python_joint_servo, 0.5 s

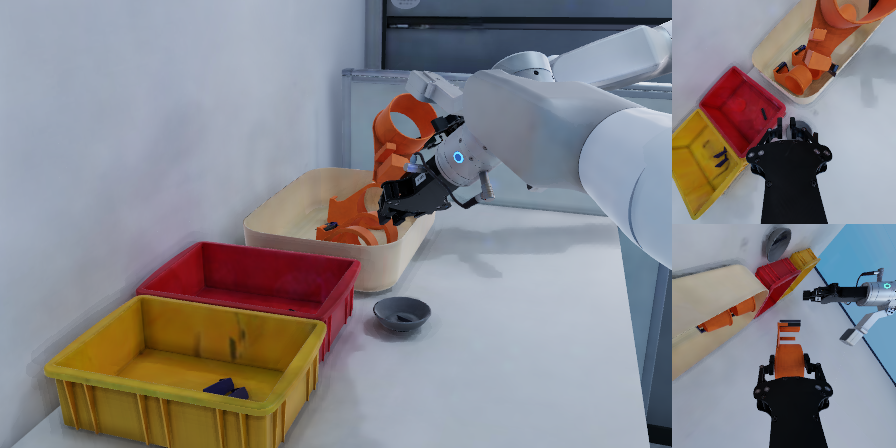R joints 60 70 -79 -91 -72 -10 -29, 534 -195 217, 61 77 -18, -53 57 62, 53. L joints -68 33 75 -98 -71 47 20, 544 -9 154, 62 -43 -65, -70 -69 -21, 13. Camera 339 814 453, 30 -89 -35, -95 -32 0
right.servo_j([1.053, 1.217, -1.380, -1.581, -1.256, -0.170, -0.514])
right.gripper.move(0.053)
left.servo_j([-1.179, 0.578, 1.317, -1.718, -1.241, 0.823, 0.357])
left.gripper.move(0.013)

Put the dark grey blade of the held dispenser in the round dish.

right.gripper.move(0.012)
left.servo_j([-1.284, 0.440, 1.326, -1.730, -1.247, 0.931, 0.329])
